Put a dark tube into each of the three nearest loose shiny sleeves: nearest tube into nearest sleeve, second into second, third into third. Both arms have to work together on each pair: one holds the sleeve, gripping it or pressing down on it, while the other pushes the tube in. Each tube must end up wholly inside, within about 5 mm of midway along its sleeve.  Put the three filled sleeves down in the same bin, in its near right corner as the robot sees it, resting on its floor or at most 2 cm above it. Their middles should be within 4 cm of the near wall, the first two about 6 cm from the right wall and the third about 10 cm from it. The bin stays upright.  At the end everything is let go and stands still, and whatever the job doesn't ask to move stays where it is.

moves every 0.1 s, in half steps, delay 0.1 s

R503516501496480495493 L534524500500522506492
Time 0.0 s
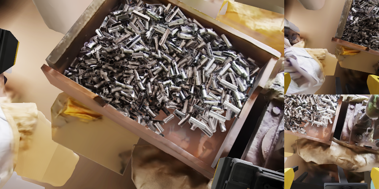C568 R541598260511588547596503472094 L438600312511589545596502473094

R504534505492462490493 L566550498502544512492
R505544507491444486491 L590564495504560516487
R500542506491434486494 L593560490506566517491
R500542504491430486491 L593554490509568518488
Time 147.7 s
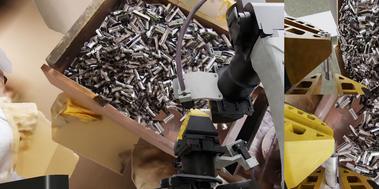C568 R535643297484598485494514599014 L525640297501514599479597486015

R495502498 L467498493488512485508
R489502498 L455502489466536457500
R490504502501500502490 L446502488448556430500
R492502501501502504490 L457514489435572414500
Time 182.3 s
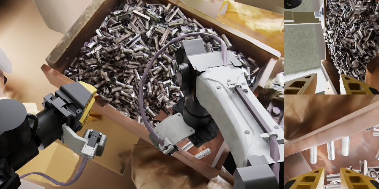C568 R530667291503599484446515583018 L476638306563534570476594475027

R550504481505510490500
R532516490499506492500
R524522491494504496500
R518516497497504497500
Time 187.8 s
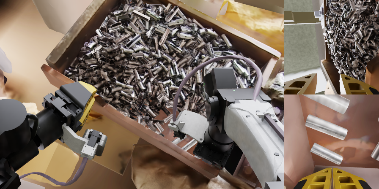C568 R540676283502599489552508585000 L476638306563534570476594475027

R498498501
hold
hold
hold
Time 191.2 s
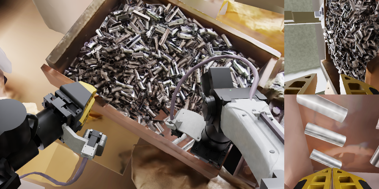C568 R538677285502599490553508585000 L476638306563534570476594475027

R500512494
R501512491
R501512491
R500512489
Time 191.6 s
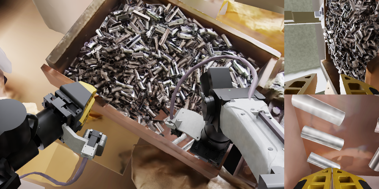C568 R538678285502600491553507585000 L476638306563534570476594475027

R501512487
R501512487
R501510487
R501510487
R501510487
R501508487
R501508487
R501508487
R501506487
R501506487
R501504487
R501504487
R498504490
R496502491
R493502494
R490500497
R488502502
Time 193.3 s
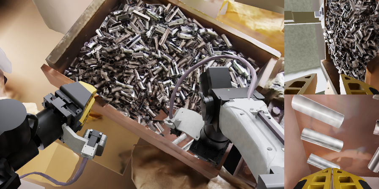C568 R537678286502600491553507585000 L476638306563534570476594475027

R488500502
R493500498
R495500493
R499504492
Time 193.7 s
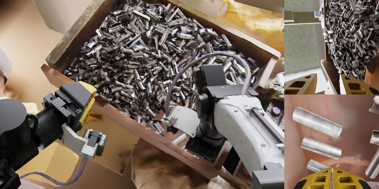C568 R536678287502600491552506585000 L476638306563534570476594475027

R499506492
R499506492
R501508491
R500508489
R500508489
R500508489
R500508489
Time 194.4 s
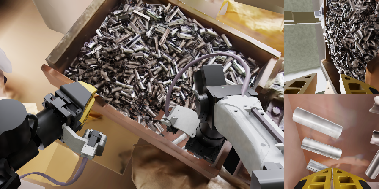C568 R536678287502600491553507585000 L476638306563534570476594475027

R500506489
R500500496
R500500496
R500502496
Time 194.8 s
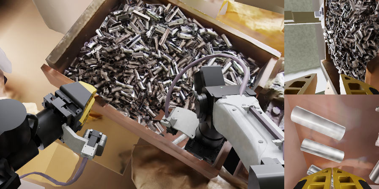C568 R536679286502599489553508585000 L476638306563534570476594475027

R500502496
R500504494
R500506494
R500506494
R500508494
R500508496
R500508494
R502510493
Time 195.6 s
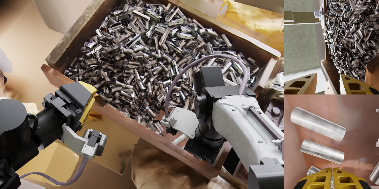C568 R536679287502599490553508585000 L476638306563534570476594475027

R502510493
R502510493
R502510493
R502512493
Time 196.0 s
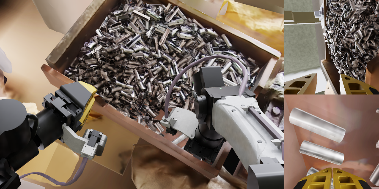C568 R536680287502599490553507585000 L476638306563534570476594475027

R502512493
R502512493
R501510491
R501510491
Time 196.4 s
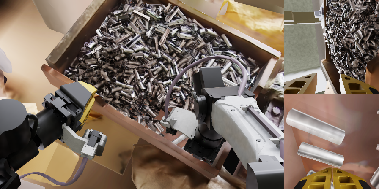C568 R536681287502599490553507585000 L476638306563534570476594475027

R501512491
R501512491
R500498504502500499500
R500484517506500500500
R500468504502500499500
R497452493496500500500
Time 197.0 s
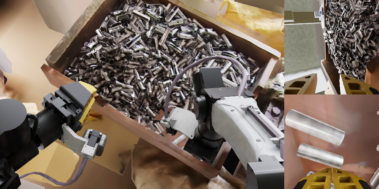C568 R536681287502599490553507585000 L476638306563534570476594475027

R497454499
R498464507
R500472517509502501500
R500474517509502501500
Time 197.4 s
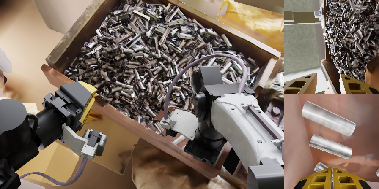C568 R535678284502599486553511584000 L476638306563534570476594475027

R499474515509502501500
R499474515509500501500
R499476515509500501500
R499482515507500502500
R500490511
